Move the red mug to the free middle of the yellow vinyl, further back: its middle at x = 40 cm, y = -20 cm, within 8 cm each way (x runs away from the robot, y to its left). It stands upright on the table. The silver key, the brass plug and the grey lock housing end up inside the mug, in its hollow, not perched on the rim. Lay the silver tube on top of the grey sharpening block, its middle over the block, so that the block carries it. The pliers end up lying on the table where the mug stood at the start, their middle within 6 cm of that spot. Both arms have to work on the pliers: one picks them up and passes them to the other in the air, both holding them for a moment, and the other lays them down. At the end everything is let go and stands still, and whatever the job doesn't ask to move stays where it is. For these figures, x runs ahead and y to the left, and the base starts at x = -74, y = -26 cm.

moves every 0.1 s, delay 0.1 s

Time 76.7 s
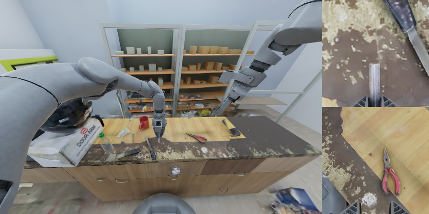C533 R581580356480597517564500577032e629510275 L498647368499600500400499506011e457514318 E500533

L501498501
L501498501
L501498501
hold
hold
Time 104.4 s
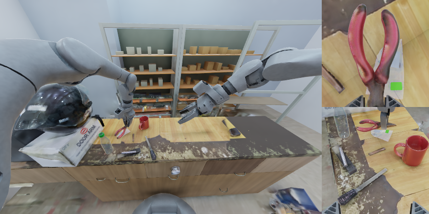C533 R528585352435574518526500596080e631512269 L431636389478597510414476546022e451506317 E500533

L487505505499504502490
L486505504499504502490
L486505504499505502490
L485505505499505502490
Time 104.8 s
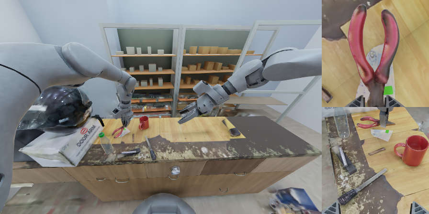C533 R528585352435574518526500596080e631512269 L426638390476597509418475552022e452508317 E500533

L486506505499505502490
L486506505499504502490
L487505504499504502490
L487505504499504502490e493506502
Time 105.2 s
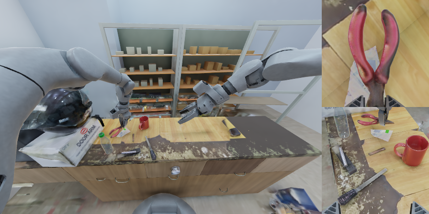C533 R528585352435574518526500596080e631512269 L421640391474596509423474558022e452511318 E500533

L491503503500503502490e491504501
L490504500499501501490
L490504501499502501490
L490504503500503501490
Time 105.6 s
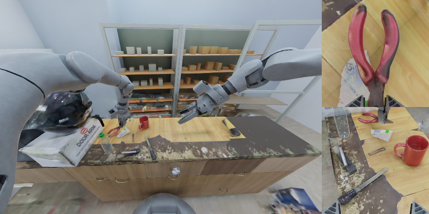C533 R528585352435574518526500596080e631512269 L418642391473596509426473562022e450513318 E500533

L491503503500503502490
L491502502
L493502502499502501490
L493502503
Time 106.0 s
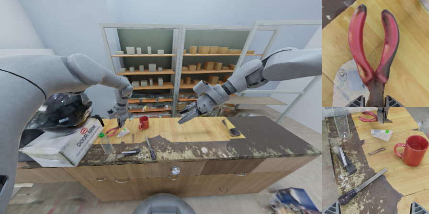C533 R528585352435574518526500596080e631512269 L415643392471595509429472564022e450514319 E500533

L494502503500502501490e493503501
L494502503e492502501
L492503499500501501490
L493502500
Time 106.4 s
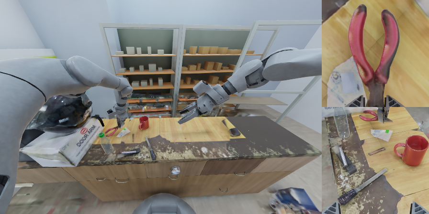C533 R528585352435574518526500596080e631512269 L413644393470595509431472566022e448515319 E500533

L496501502
L495500502500501500490
L494500502
L495500502500501501490
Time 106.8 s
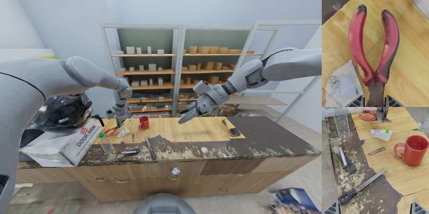C533 R528585352435574518526500596080e631512269 L412644392470595509432472567022e448515319 E500533

L495501502
L495501502
L495501503500501501490
L495500503
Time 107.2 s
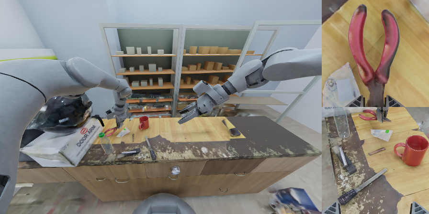C533 R528585352435574518526500596080e631512269 L410645393470595509432472568022e448516319 E500533

L496501502
L496501502500501501490
L495500502
L496500502e495501500
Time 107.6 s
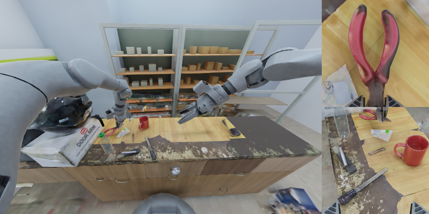C533 R528585352435574518526500596080e631512269 L410645393469595509433472569022e448517319 E500533

L497500502e494501500
L497501499
L497500500
L498499501
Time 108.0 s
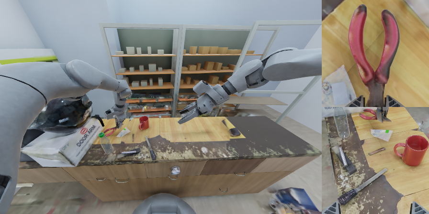C533 R528585352435574518526500596080e631512269 L409645393469595509434472569022e447517319 E500533

L498499501
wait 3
L495502497499501500490
L491504493498502500490
L491506489497502500490
L491505489497501500490
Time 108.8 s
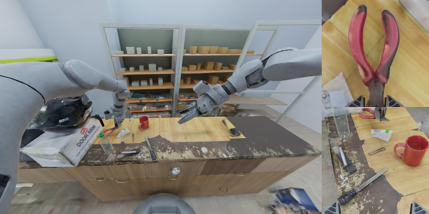C533 R528585352435574518526500596080e631512269 L406646391468595508435472571022e446517319 E500533

L491506490497501499490
L494504494
L494504493498501500490
L493505491497501500490
